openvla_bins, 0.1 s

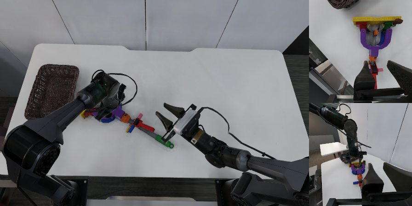R 29 26 683, -75 -57 33, 66 -68 33, 35. L -168 21 802, -11 35 93, 52 -78 35, 57. Camera 903, 3 -41 -91

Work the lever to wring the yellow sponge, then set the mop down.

done
